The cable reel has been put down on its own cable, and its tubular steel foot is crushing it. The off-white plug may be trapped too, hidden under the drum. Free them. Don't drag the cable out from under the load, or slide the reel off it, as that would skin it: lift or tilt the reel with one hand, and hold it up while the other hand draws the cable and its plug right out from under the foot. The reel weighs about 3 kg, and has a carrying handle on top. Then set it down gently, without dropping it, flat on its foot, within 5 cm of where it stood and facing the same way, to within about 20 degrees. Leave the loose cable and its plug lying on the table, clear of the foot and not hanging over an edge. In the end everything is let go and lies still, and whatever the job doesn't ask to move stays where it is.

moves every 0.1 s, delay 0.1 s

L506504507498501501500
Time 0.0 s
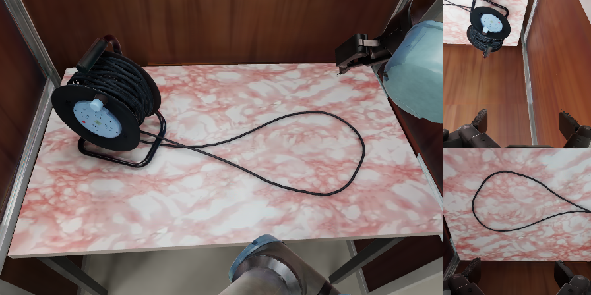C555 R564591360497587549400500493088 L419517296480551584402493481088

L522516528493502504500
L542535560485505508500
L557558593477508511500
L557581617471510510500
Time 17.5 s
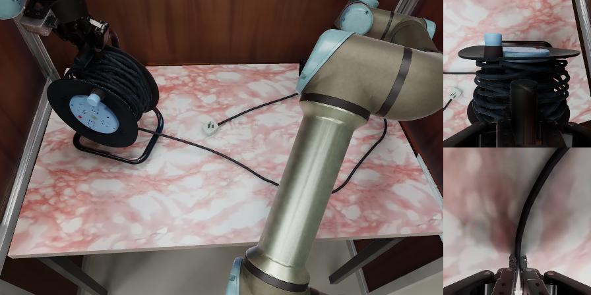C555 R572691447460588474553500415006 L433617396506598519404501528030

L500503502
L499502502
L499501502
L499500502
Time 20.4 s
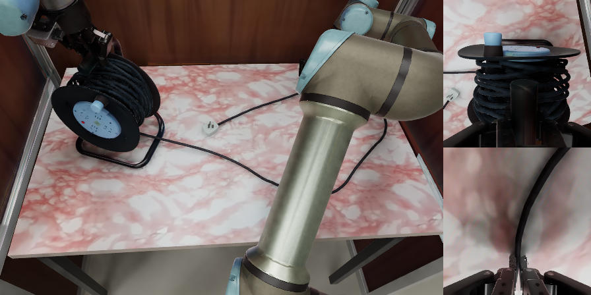C555 R572691447460588474553500415006 L433622397507598520404501528030

R500500500500500500520 L498500501501500500519
R500500500500500500510 L498501499500500500511
hold
hold
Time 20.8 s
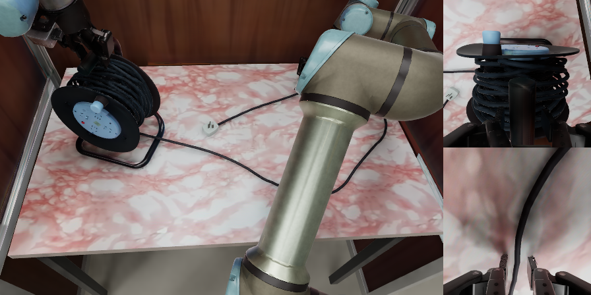C555 R572691447460588474553500415026 L433622397507598520404501528049

hold
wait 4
R500495500501500498505 L500495500500500500505
R500490500503500496505 L500491500500500500505
R501477501506500491519 L500479499500500500519
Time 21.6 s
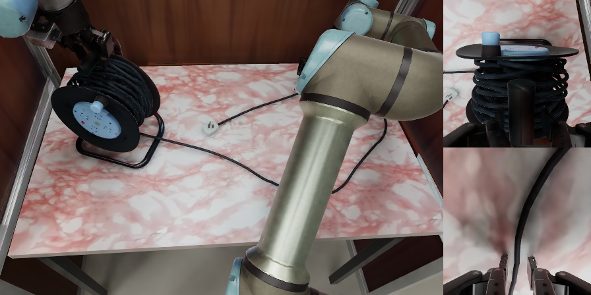C555 R572691447461588475553499415028 L433622397507598520404501528051

R501466502508500488515 L500472498500500500515
R503457502510500484532 L501462495500500500531
R505453502511500482521 L501459491500500500519
R508452502512500482535 L501457485500500500519
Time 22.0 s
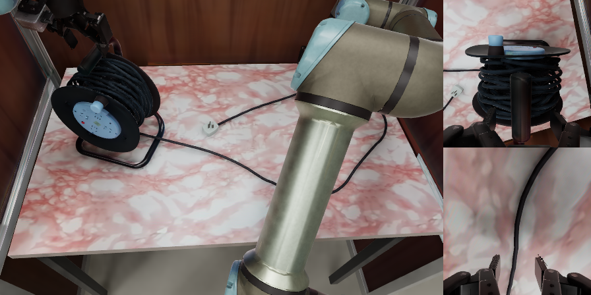C555 R573678447478596485553499415057 L433610395507598520404501528082

R510453502511500482523 L501459481500500500506
R511460502509500485524 L502466480
R510466502508500487513 L501471480
R506480501505500494507 L501484488
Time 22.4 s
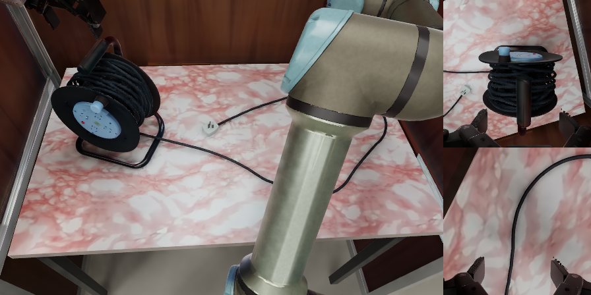C555 R577664448498600497553499415087 L433597388507598520404501528088

R502490500502500497500 L501492495
R500497500
R500497500
R499499500
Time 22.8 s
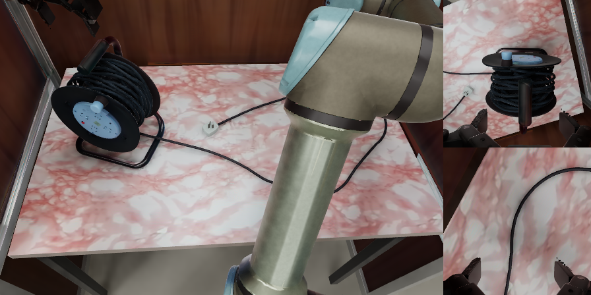C555 R578661448500600499553499415088 L433595387507598520404501528088

hold
hold
hold
hold
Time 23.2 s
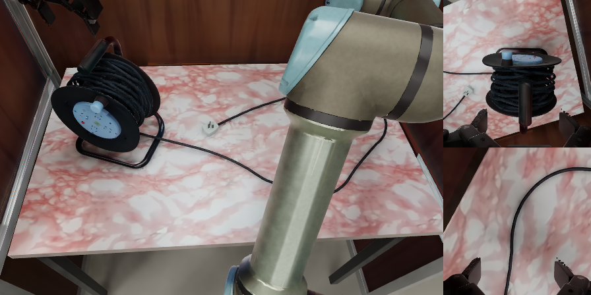C555 R578661448500600499553499415088 L433595387507598520404501528088

hold
hold
hold
hold
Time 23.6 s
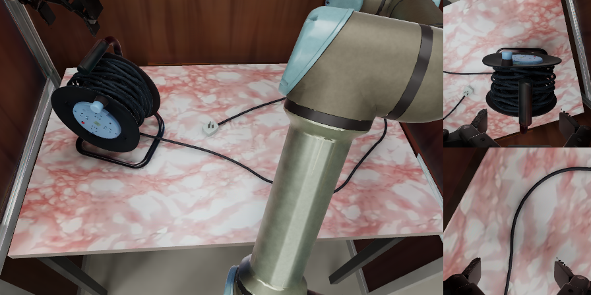C555 R578661447500600499553499415088 L433595387507598520404501528088

hold
hold
hold
hold
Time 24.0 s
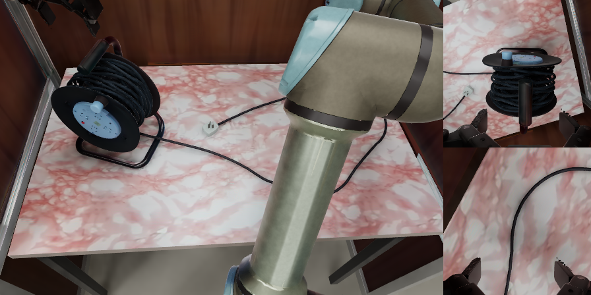C555 R578661448500600499553499415088 L433595387507598520404501528088

done
